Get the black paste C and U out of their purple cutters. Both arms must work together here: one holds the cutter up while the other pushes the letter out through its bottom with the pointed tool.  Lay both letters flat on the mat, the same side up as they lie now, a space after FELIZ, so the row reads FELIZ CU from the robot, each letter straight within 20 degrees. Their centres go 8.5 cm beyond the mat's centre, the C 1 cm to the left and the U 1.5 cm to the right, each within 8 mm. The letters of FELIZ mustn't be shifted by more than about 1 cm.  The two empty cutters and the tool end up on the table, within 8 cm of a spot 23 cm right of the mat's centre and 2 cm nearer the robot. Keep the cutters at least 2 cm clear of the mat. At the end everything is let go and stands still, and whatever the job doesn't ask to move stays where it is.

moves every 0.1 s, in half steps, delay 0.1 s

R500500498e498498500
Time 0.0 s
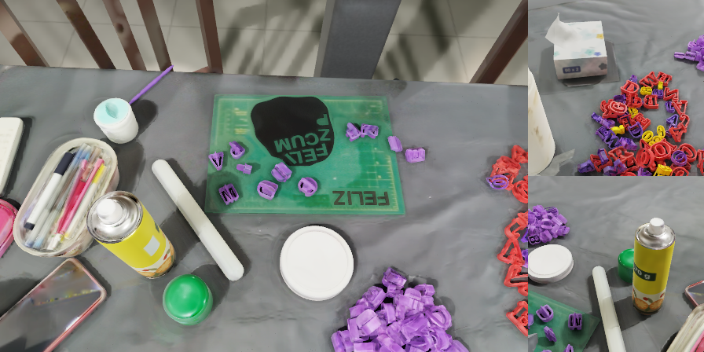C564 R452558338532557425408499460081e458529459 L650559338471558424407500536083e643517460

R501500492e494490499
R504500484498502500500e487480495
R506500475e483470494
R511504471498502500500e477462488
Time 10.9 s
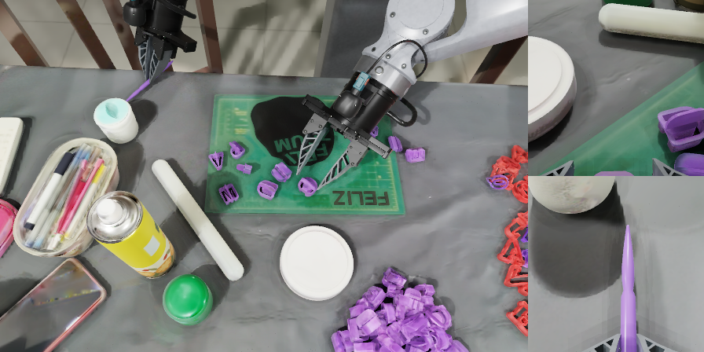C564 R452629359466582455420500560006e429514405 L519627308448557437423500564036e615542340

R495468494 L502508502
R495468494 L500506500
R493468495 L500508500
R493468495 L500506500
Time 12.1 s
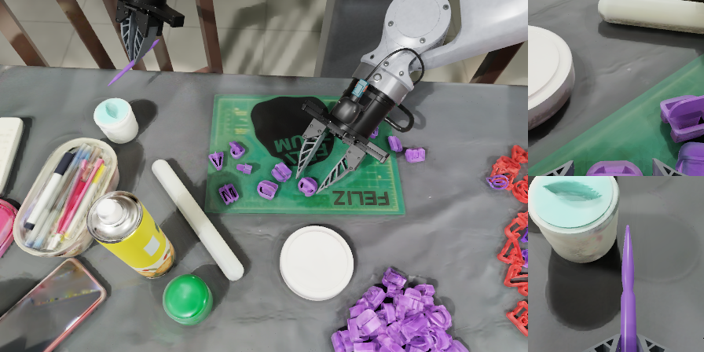C564 R449616357467583454416497554006e431501415 L519630309448557437423500564036e615544340

R493488493500490504495
R492490497502492504495 L500502500
R494490497502490504495 L500504500
R493490495502490504495
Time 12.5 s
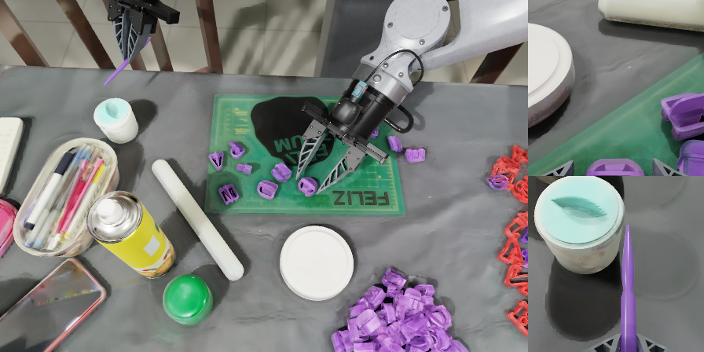C564 R448615356469582453412494548006e432499417 L519631308448557437423500564036e615544341

R494492497502492502495
R496492496502492502495 L498502500
R494492497502492504495
R496494496
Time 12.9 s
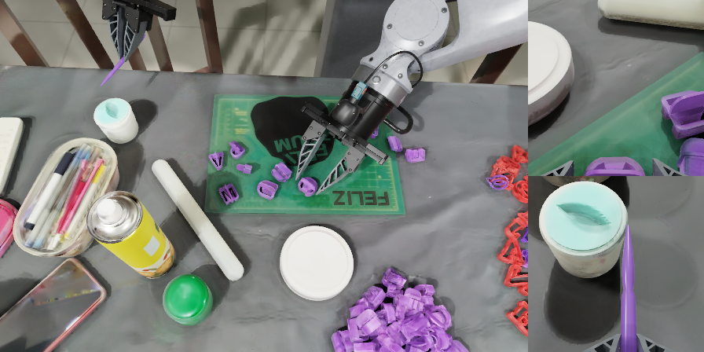C564 R447613355470583453410492543006e433496418 L519631308448557437423500564036e614544341

R498494498500494502495 L500502500
R498494498500492502495
R496492496502492502495
R496492496502492502495 L500502500
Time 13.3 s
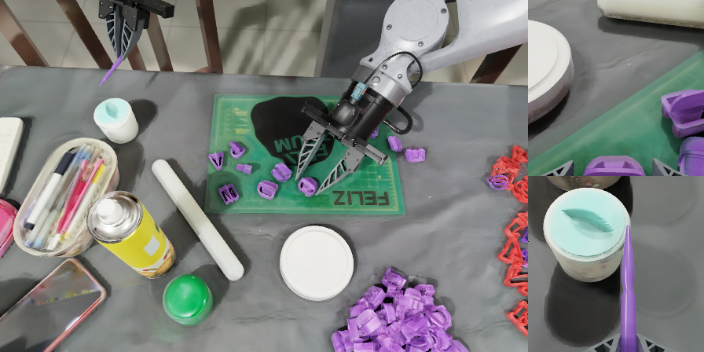C564 R446612355472583452408490538006e434495419 L519631308448557437423500564036e614544341

R494492497500494504495
R496494498502494504495 L500502500
R496494498502492504495 L500502500
R496492496500492502495
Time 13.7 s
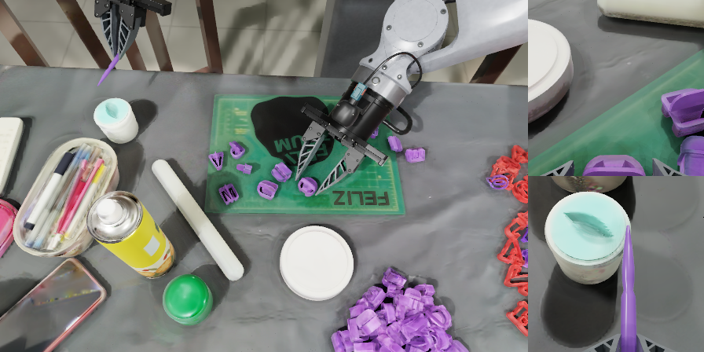C564 R446611354472583451406488533006e434493419 L519631308448557437423500564036e614545341

R498496500
hold
hold
hold
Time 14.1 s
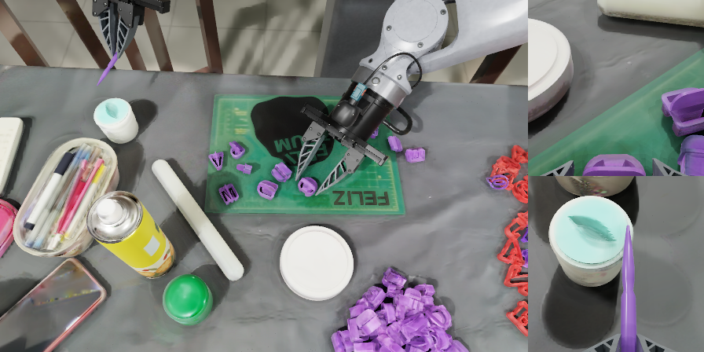C564 R446611354473583451406488531006e435492420 L519632308448557437423500564036e614545341

R501492492503484506495 L500502500500500500464
R503484484507470511495 L500502500500500500464
R502480480507466511495 L500500500500500500474
R504478480505464512495 L500500502500500500474
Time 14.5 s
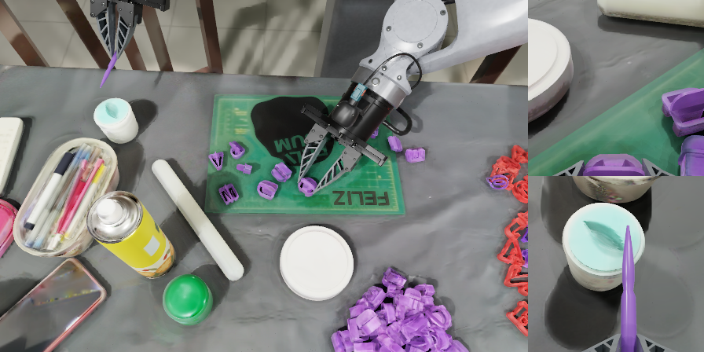C564 R447608351477583450403481514006e436490420 L519632308448557437423500564027e614545341

R504480482505464514495 L500500502500500500474
R504480482505464514495
R508482481505464514495
R508482481503464514495
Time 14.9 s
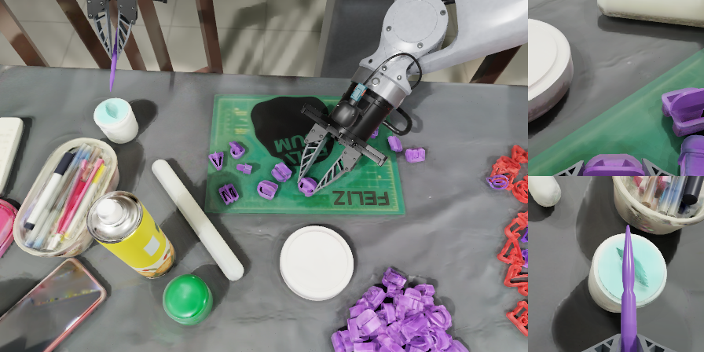C564 R448604347483583448405472486006e437486421 L519632308448557437423500564027e614545341

R510484481503464514495
R510484483503464514495
R512486483501464514495
R512486483501466514495
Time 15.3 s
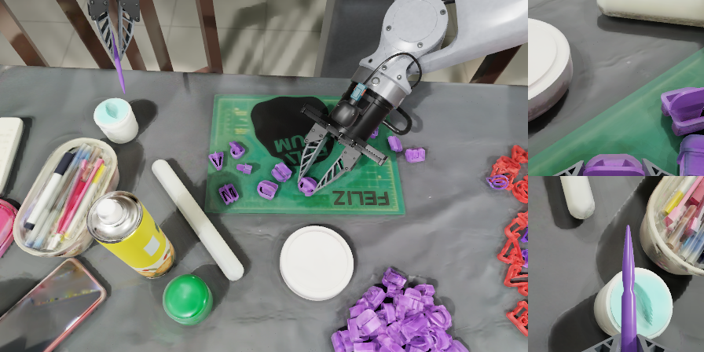C564 R452601343490583445416463461006e438484420 L519632308448557437423500564027e614545341

R515488485501466514495 L500496500
R514488483501466514495 L500494500
R517490486501466514495 L502494498
R517490486499464514495 L503494494500502498490
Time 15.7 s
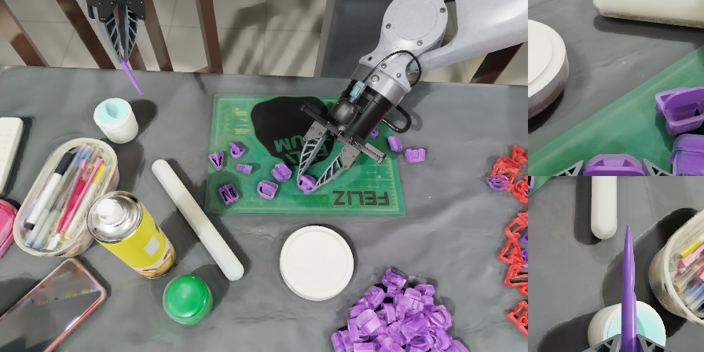C564 R455598340496582444433456441006e439482418 L519631309447557437423500564027e614544341

R517494492499464514495 L501494494500506498490
R517494492497464514495 L501494494500510500490
R518496494497464516495 L503498494500512500490
R516496497497466516495 L505498491498514500490
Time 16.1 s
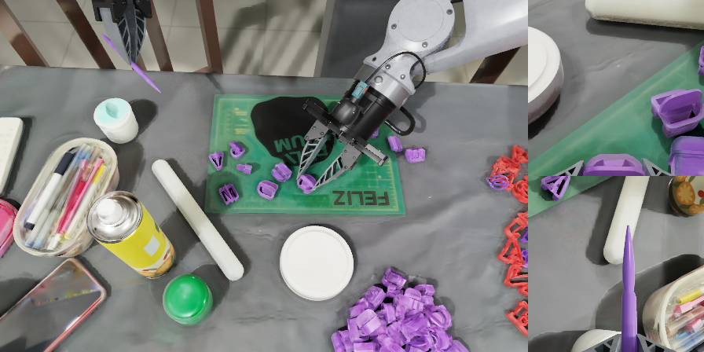C564 R459597338502581442456448426006e439480416 L519630309443558441428499569027e616542340

R516498499497470512495 L505498491498516500490
R516498501497472510495 L507498489500516498490
R514498501499474512495 L505498487500514498490
R512498501497474512495 L505496487498514500490
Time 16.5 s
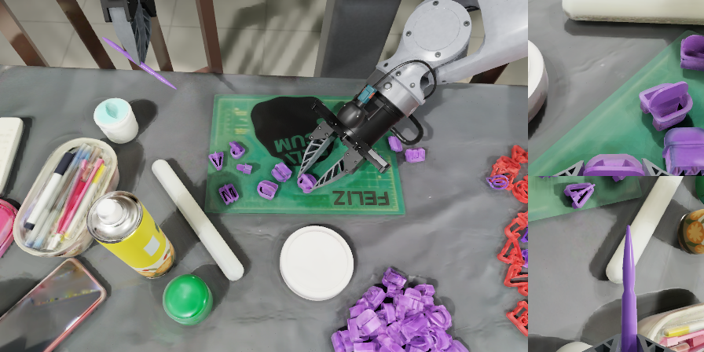C564 R462596337507580441478444420006e440479414 L519630309437558449436499577027e618539339

R516498499497476510495 L505498489498516500490
R516500501497476510495 L507498487498514498490
R516498501495476511495 L507498487498514498490
R516500501497476508495 L505498489498516500490
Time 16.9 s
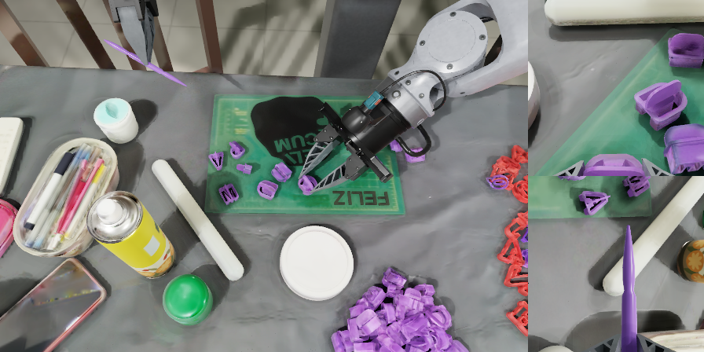C564 R465596337511579440498440420006e440478412 L519630309431557456446499584027e619537339

R516500501495476511495 L507498487498514500490
R514500503495476511495 L505498487498514498490
R508500503499486506495 L503498490500508498490
R508500501497486506495 L503498490500508500490
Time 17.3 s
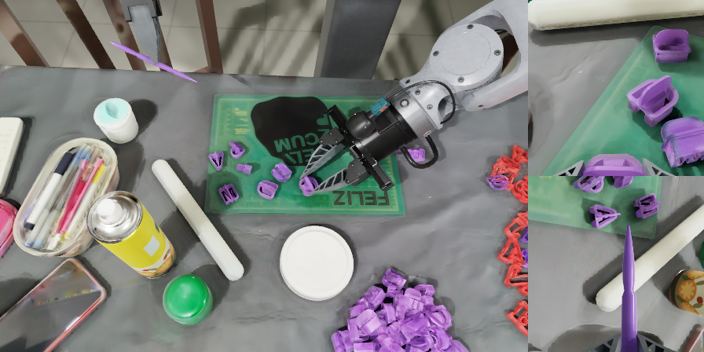C564 R468596337515579440513438423006e440477411 L520630308427558463454500589027e620535338

R512498503495480509495 L501498494500514500490
R508500503498488504495 L505498489498508500490
R506500501498490504495 L503496488498508500490
R508500499495484507495 L501498494498514500490
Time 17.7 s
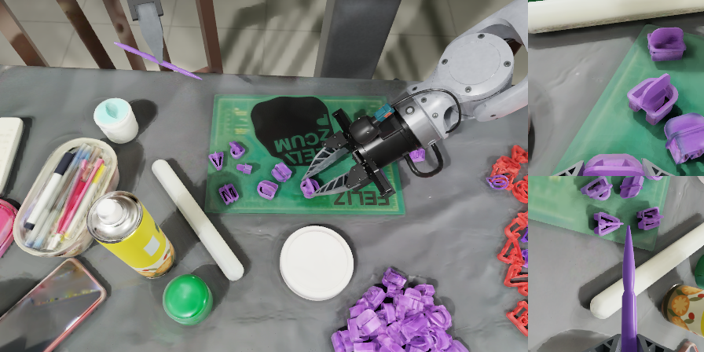C564 R469596338518578440525437426006e440477410 L519630308424557470462499592027e620534338

R508500499493480509495 L503498488498514498490
R506500499495478511495 L503498490498514500490
R506500499493476513495 L501496492498516500490
R506500497491474513495 L503498492500516500490
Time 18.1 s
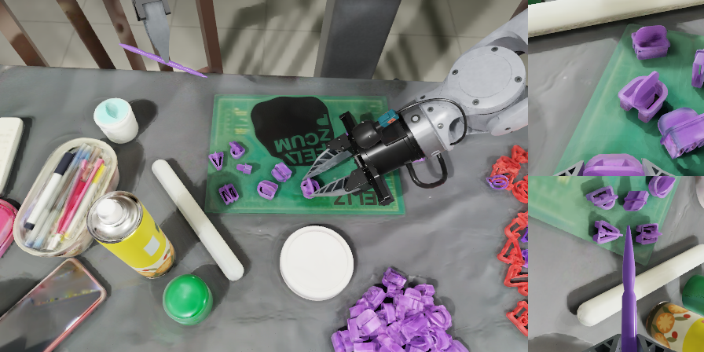C564 R471595337522576439541436435006e440477409 L520630307421557478473499596027e619533338

R502500498495484507495 L501496490498508500490
R502500498495482509495 L501498490498508498490
R504500496491472513495 L499498494500514500490
R504500496487470515495 L501496490498516500490
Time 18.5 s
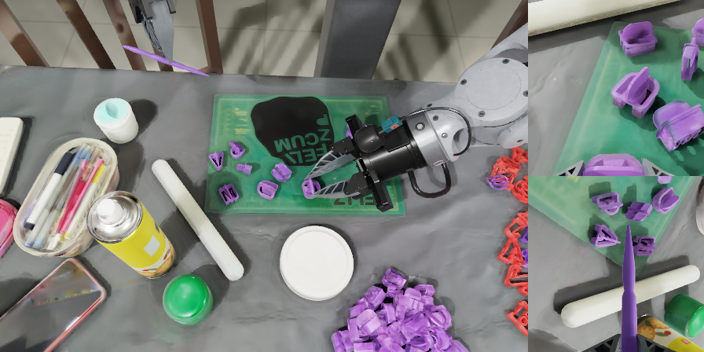C564 R472595337527575439557437447006e440477407 L520630307419557486481499598027e618532337

R504500496487470515495 L503498490498516500490
R508502497487470515495 L501498492498516500490
R506500495487470515495 L501498488498514500490
R506500495487470513495 L501498492498514500490
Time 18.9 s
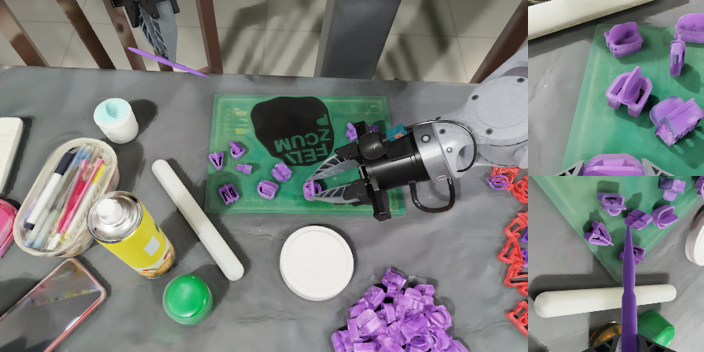C564 R474595336532572439574440468006e440477405 L520629306418557495493499600027e616532337

R503500494485470515495 L501498492498516498490
R502502498491484509495 L501498494500510498490
L499498492
L500498496
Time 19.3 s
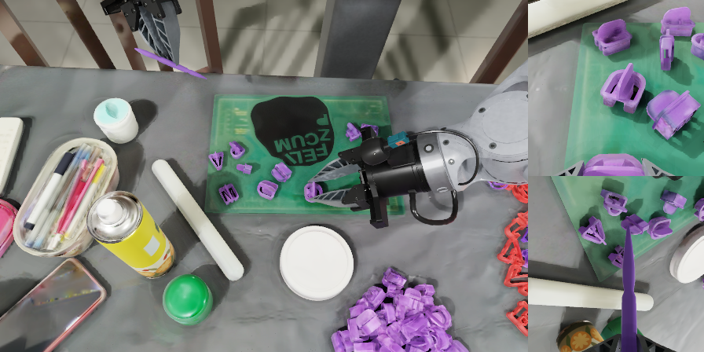C564 R474595336535571439581444482006e440477404 L521629306418558500500500600027e614532336

L498498496
L498498496
L500498496
hold
hold
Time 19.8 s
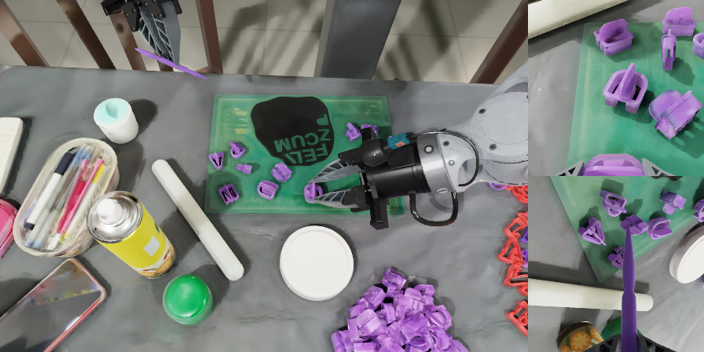C564 R474595336535571438581444482006e439478404 L520629305418558500500500600027e614532336

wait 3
R502502500500498500495e498504502
R510506497498494500495e491514507
R518512494496488500495e483530514
R529518491494482501495e475548516
R539524484490478503495e471562517
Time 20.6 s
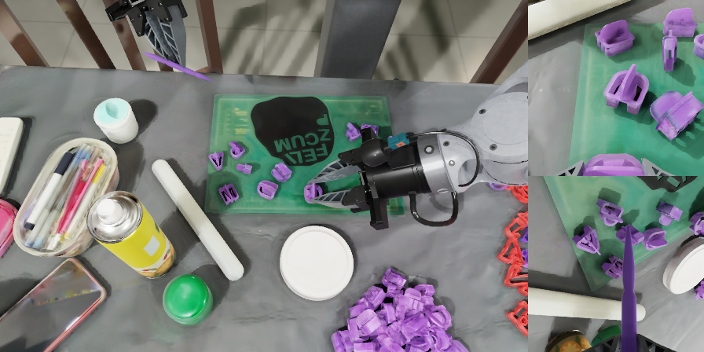C564 R477598336540570441583444490006e437484405 L520629305418558500500500600027e614532336

R548528477486474505495e469576515
R558530471484470505495e470588507
R567530462481466508495e474594496
R574528453477464512495e479600486
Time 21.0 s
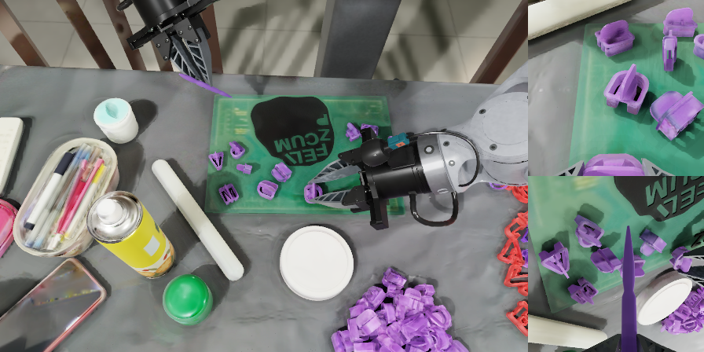C564 R487605332548567444586450514006e432499406 L520629305418558500500500600027e614532336

R579526444473462515495e485600473
R582516434469462517495e492594461
R582510430468464521495e500586452
R582502430466464521495e505576445
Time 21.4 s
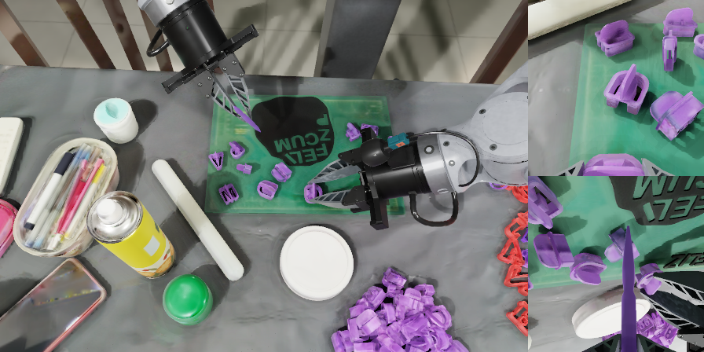C564 R502610321554564445583469546006e430516400 L520629305418558500500500600027e614532336

R578494432466468519495e511562443
R568488435468474519495e513550445
R559482442471478517495e513536451
R544482456479484510495e513524463
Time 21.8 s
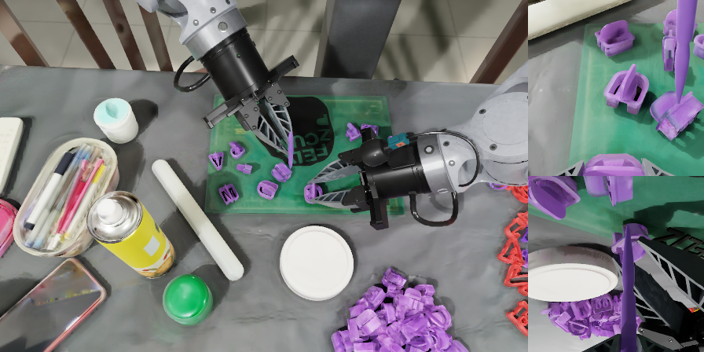C564 R515609309556559442575494566006e431527391 L520629305418558500500500600027e614532336

R527488471487490507495e508514475
R511494485494498503495e503506490
R501498494
hold
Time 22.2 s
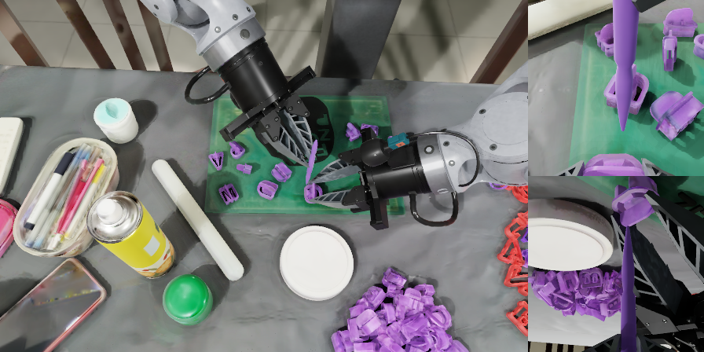C564 R518608306557557441572499569006e433529387 L520629305418558500500500600027e614532336

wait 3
R510504497e503506492
R532510495e510518477
R540510496e512520473
R526504500e506510483
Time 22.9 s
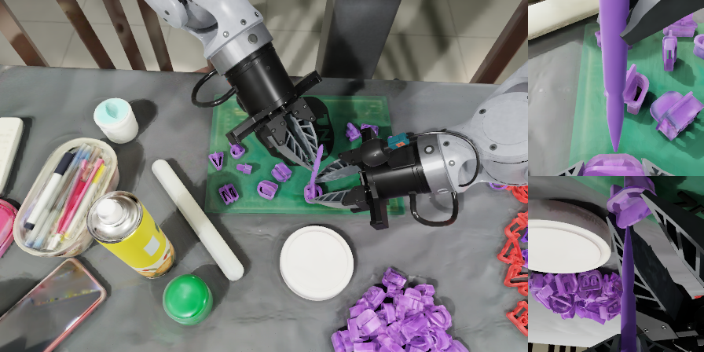C564 R523609305557557441573499569006e433531385 L520629305418558500500500600027e614532336

R508500499
hold
hold
hold
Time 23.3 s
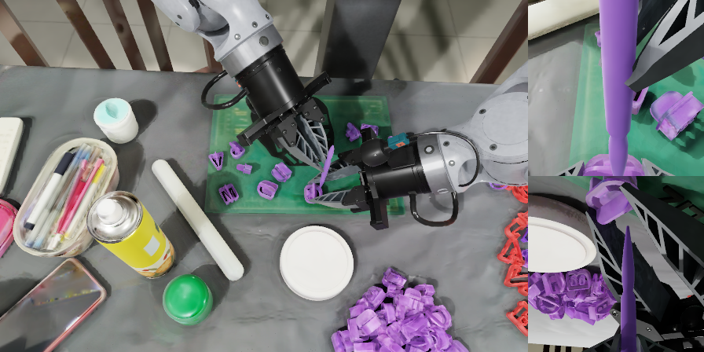C564 R524609305557557441572499569006e434532383 L520629305418558500500500600027e614532336

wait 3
R500506500
R500514500
R500516500
R500518502
R500516502
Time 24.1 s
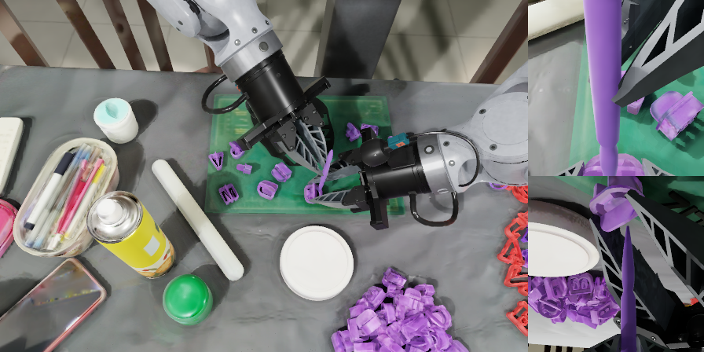C564 R523612304557557441573499569006e435533383 L520629305418558500500500600027e614532336

R500516504
R500516504
R502516504
R502514504
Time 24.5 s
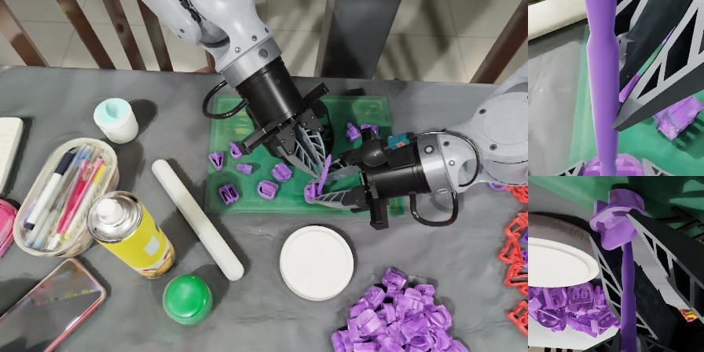C564 R523615304557557441573499569006e435534382 L520629305418558500500500600027e614532336

R500510502
R500510502
R500512502
R500510504
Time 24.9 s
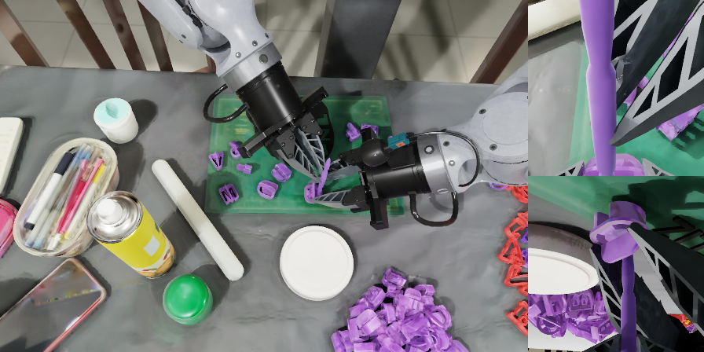C564 R524616304557557441573499569006e436535381 L520629305418558500500500600027e614532336

R500508504
R500504504
R500504504
R500492504
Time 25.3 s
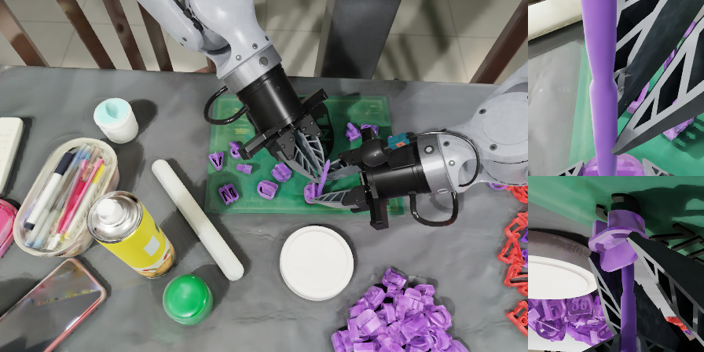C564 R523617304557557441573499569006e436535381 L520629305418558500500500600027e614532336

R500482504
R500472500
R502468498
R502478498
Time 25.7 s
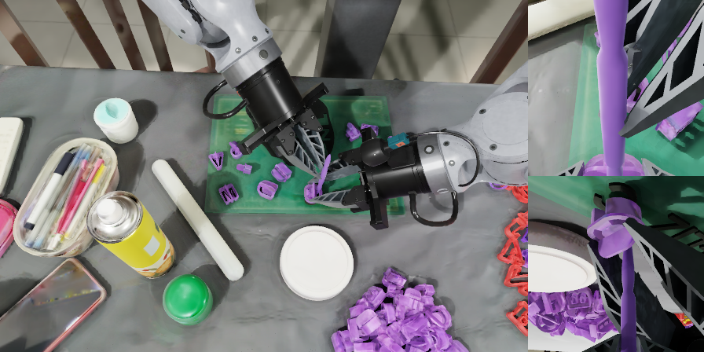C564 R523613305557558441573499569006e435534382 L520629305418558500500500600027e614532336

R502480500
R500478500
R502478498
R498476498509498511495 L500490500
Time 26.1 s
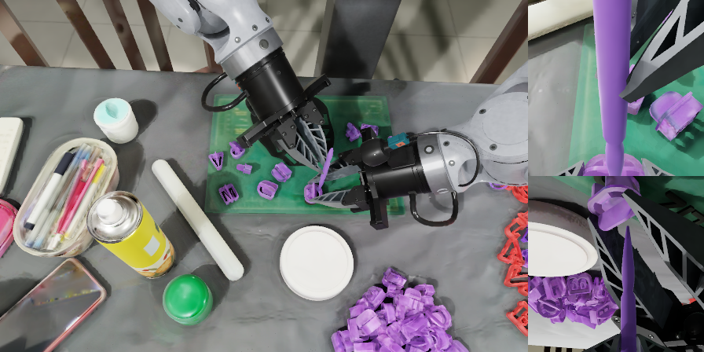C564 R523610305557558441573499569006e434532383 L520629305418558500500500600027e614532336

R498472500520498520495 L500482500
R501458494520498522495 L498474502
R499462492522500524495 L500474500
R503462494522498524495 L500472500
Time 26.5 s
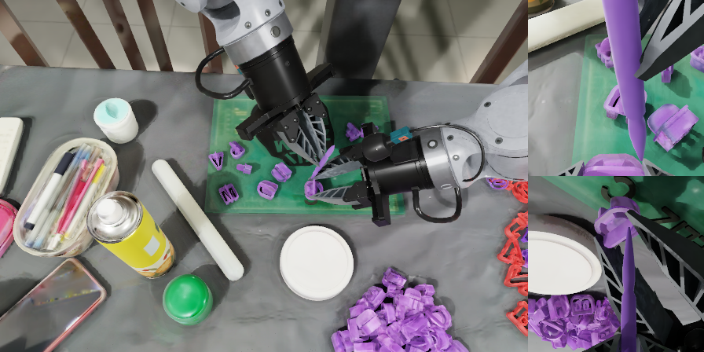C564 R521607306545577454573498568006e435530380 L521625305418558500500500600027e615529336

R507458493520498522495 L500470500
R509470491509498511495 L500482500
R509484489 L498494500
L498500504
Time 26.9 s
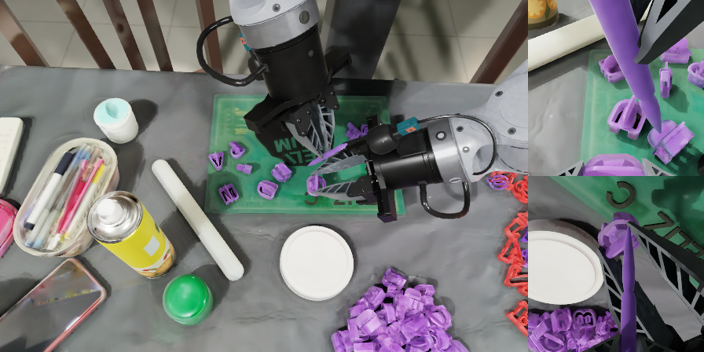C564 R522602305537584462572499569006e437529374 L521621305418558500500500600027e617526336

hold
hold
hold
hold
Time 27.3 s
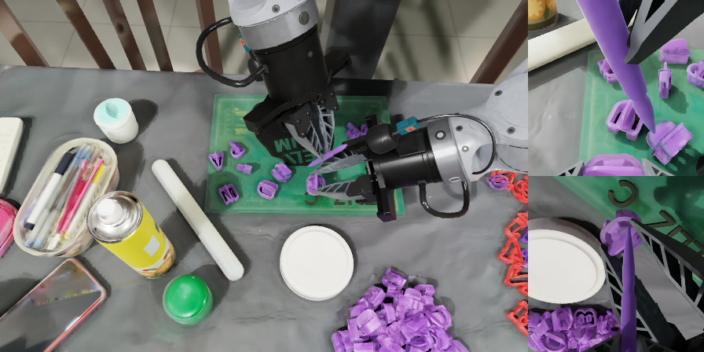C564 R522601305537584462572499569006e437529375 L520621305418558500500500600027e617526336

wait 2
R494498499e498498504
R479492490499506494495e490490519
R456482478495512486495e480478540
R429472470490514481495e472466561
R405464469488514479495e469458577
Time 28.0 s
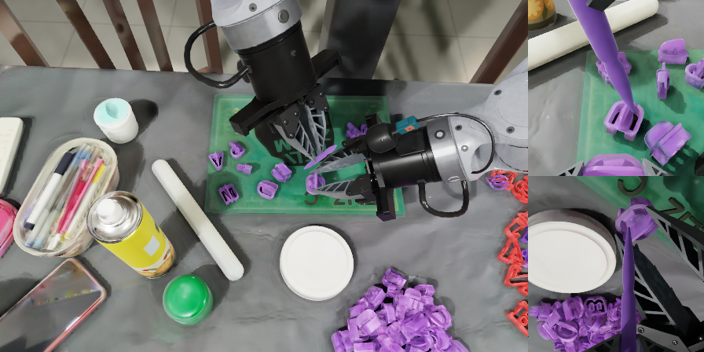C564 R517598302544579457575494566006e434525382 L520621305418558500500500600027e617526336

R387452472484512479495e472454591
R376442481478508484495e479450598
R373438498477504488495e487448602
R377438515479500492495e495450599
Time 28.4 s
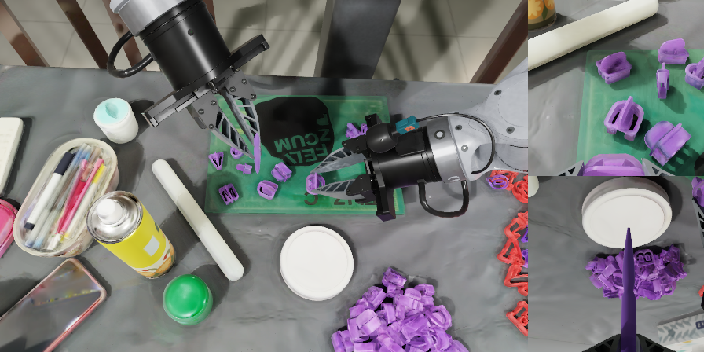C564 R496586299554565446575492566006e430517398 L520621305418558500500500600027e617526336

R388442528482498496495e503454592
R405452535484496499495e507462578
R429464533488496501495e510470561
R454478522492500503495e507482537
